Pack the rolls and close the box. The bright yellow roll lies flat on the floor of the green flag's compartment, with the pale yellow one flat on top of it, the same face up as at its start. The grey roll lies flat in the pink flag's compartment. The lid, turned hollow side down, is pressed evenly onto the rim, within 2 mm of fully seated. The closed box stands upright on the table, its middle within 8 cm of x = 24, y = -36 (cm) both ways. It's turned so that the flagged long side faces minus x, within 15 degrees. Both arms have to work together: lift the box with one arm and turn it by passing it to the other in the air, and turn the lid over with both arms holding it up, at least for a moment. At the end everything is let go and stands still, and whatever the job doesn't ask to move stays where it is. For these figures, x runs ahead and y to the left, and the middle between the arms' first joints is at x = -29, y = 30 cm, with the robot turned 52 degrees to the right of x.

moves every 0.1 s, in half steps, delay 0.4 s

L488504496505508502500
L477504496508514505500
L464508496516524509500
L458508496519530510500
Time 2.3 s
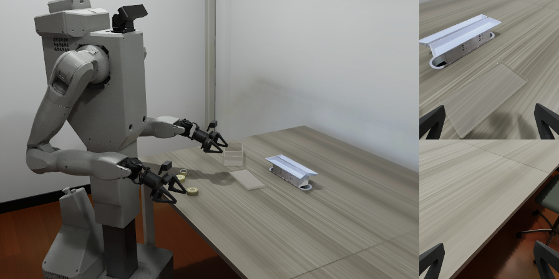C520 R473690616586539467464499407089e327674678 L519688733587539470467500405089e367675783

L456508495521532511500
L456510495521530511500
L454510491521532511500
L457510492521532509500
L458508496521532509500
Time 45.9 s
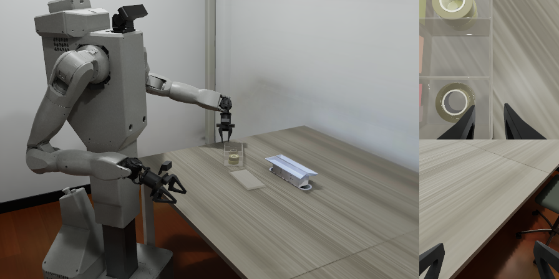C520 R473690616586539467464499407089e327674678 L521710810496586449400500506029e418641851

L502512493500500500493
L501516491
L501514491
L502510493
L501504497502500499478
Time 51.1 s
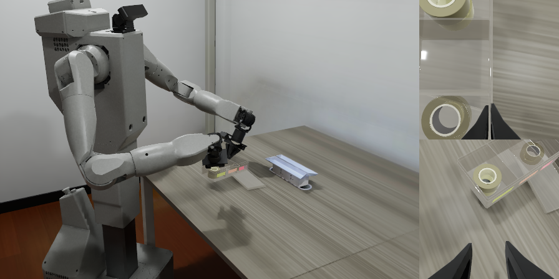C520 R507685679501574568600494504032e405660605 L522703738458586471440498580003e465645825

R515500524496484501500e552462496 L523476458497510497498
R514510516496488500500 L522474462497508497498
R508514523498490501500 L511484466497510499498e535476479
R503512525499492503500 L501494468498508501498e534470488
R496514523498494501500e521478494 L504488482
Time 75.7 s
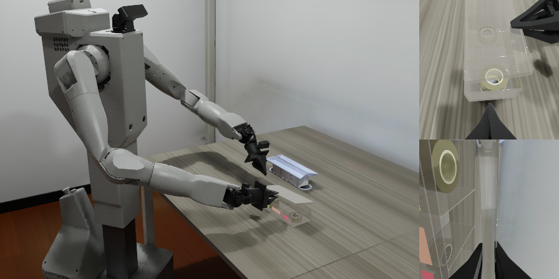C520 R569700642585519550514402515011e418659612 L561696677536559427410500456000e475652803

hold
hold
hold
hold
R502506512
R503512520
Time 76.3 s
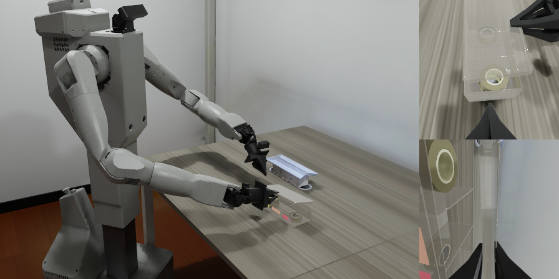C520 R569699642585519550513402515011e419659613 L561696677536559427410500456000e475652803

R501518527
R501522527
R500528513
R497532503
R500522496
R503510490
R506502487
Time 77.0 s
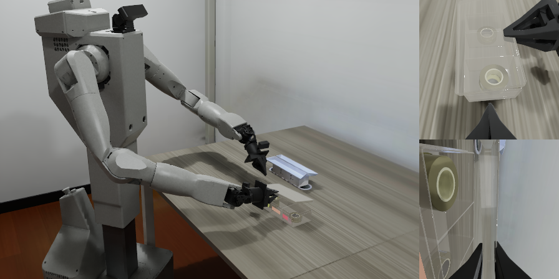C520 R570701647584518551512402514011e420659615 L561696677536559427410500456000e475652803

R508498486
R507502489503500501490
R504508494508500504490
R501512497508502505490
R501512497508502505490
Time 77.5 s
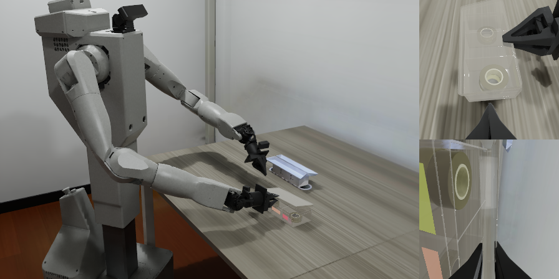C520 R570705646585519550513402514011e421659617 L561696677536559427410500456000e475652803

R497508492
R491506488
R488506485
R490504489
R487504488
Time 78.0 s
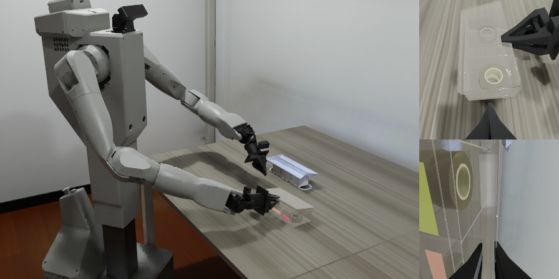C520 R571706645584518551516402509011e423659618 L561696677536559427410500456000e475652803

R485506488
R490506491
R493506494
R496504495
R496504495
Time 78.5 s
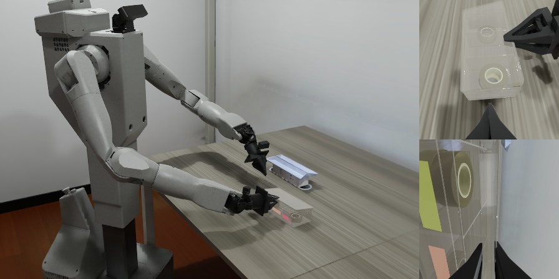C520 R570706644584518552515402509011e422659617 L561696677536559427410500456000e475652803

R496504495
R496504495
R497504497
R499504498
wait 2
R501498502500500500514 L501500502
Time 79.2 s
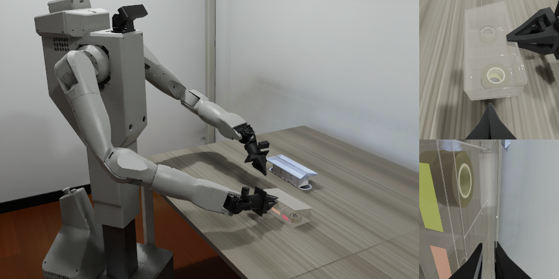C520 R569706644584518551516402508011e421660616 L561696677536559427410500456000e475652803

R503498503498500501508 L500500504
R494498496500500500506
R483498489
R477498485 L513502478504498500500
R474502482 L524506455508496504500
R475500484 L532504431510496505500
R476496487 L533492417508496505500
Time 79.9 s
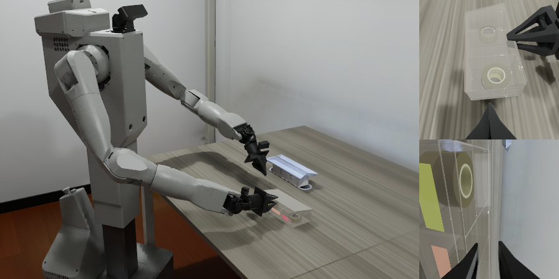C520 R568705643584518552516402508019e419660615 L561696677535559427410500456000e476652801

R479496489 L534490424510496505500
R467492480498500501540 L536496429510496505500
R453486470498502501540 L536500431510496505500
R447486466498502501527 L535502434510496505500
R446492462498500501538 L534504430508496505500
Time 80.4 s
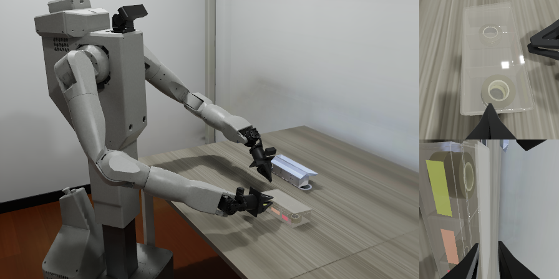C520 R563705640584517552516402508019e414660611 L566699666535567434412500453000e481653789

R450494469498500501532 L533510428508498504500
R460492478500500500519 L527512439505498502500
R477498489 L519514453
R490502497 L514518463
L510526481
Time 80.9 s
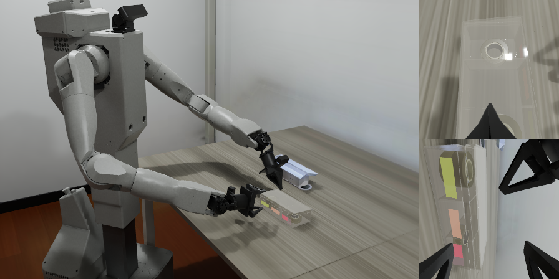C520 R553701633584517551515402509078e403660604 L575702652534574442414500450000e487650768

R500502506 L502530493
R500502504 L497518497
R500502504 L495510498
R500502504 L488504492
R499504503 L485504488
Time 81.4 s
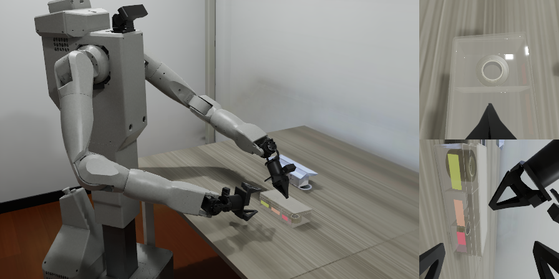C520 R549700630584518551515402509088e398659600 L579707643533576444414500449000e489647754

L481506488
L487510494
L494512500
L500512504
L500514506
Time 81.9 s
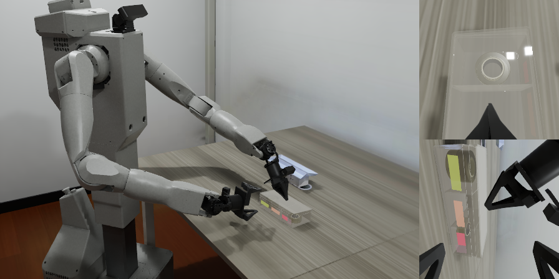C520 R549700630584518551515402509088e398659600 L577708642534575444414501449000e488648754

L500512506e504496505
L498512507e504496505
L498510507
L498510507
L498510507
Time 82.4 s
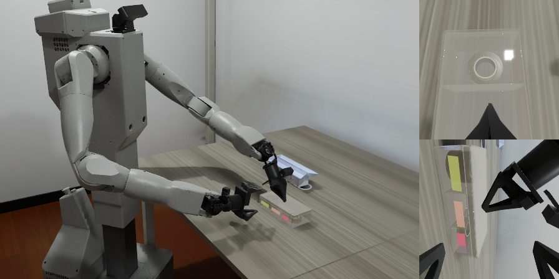C520 R549700630584518551515402509088e398659600 L577709641534575443414501450000e488648754

L498510507
L498510507
L498510507
L498508507
L498508505
L498508505
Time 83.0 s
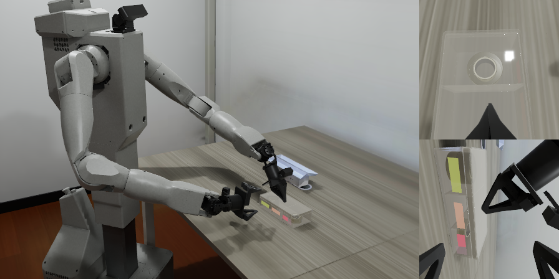C520 R549700630584518551515402509088e398659600 L576709641534574443414501450000e488648755

L498508505
L498506505
L502482510
L505456513
L499440526499500498521
L497424531493500494521
L487428541491500493540
L487444545492500495540
L485460542492500496534
L490464531494500496516
L495466515494500496505
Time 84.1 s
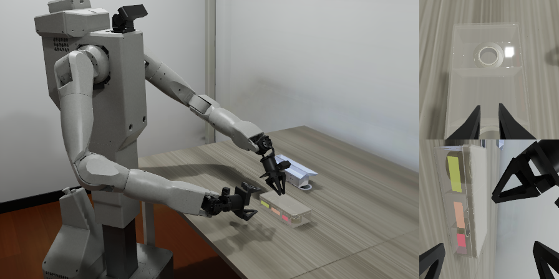C520 R549700630584518551515402509088e398659600 L574703648533576444414501450024e488649764

L498460505492500495527e508484529
L501460502493500494527e512482527
L503456503493502494516
L511456502493500494500
L509460501493500494500
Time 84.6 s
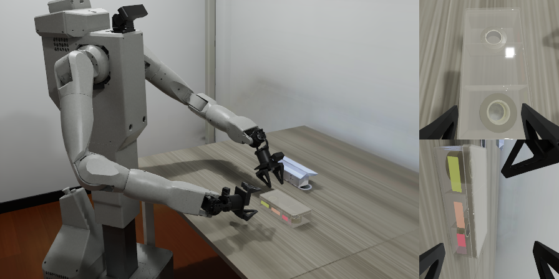C520 R549700630584518551515402509088e398659600 L569700659534575443414500449069e486650778

L504462499493500494500
L501464497492500496500
L500468496492500496500e513482517
L505470492494502496500e515480512
L511468490496502495500
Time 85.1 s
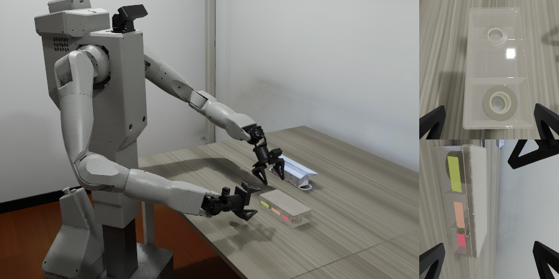C520 R549700630584518551515402509088e398659600 L568697663536574443414502449089e486648784

L519458487493500494500
L513460483493500494500
L508468482494500496500
L505476485494502496500
L505484492
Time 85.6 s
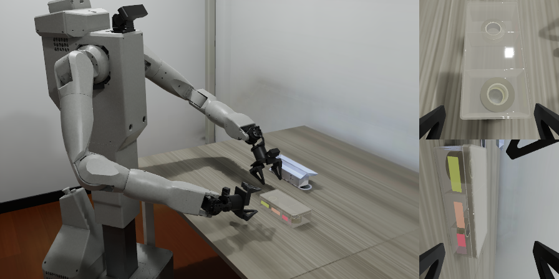C520 R549700630584518551515402509088e398659600 L567698665534574442414500449089e487647786

L500492496
hold
hold
hold
hold
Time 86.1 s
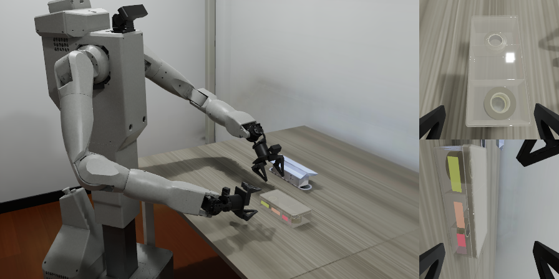C520 R549700630584518551515402509088e398659600 L568694663536572440414501449089e487646786

hold
hold
hold
hold
hold
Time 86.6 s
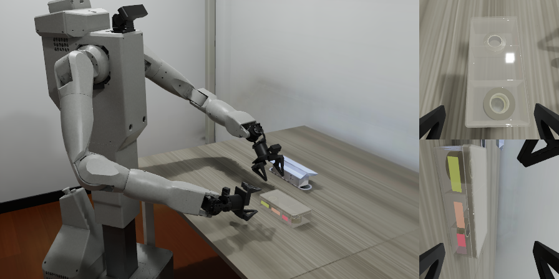C520 R549700630584518551515402509088e398659600 L568693663536572440414501449089e487646786

hold
hold
hold
hold
hold
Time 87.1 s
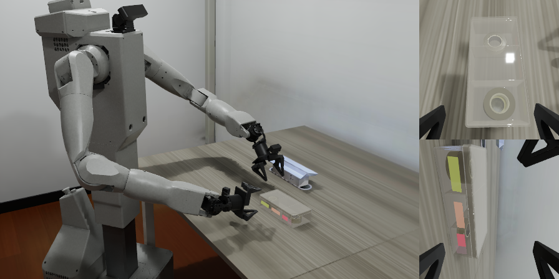C520 R549700630584518551515402509088e398659600 L568693663536572440414501449089e487646786

done
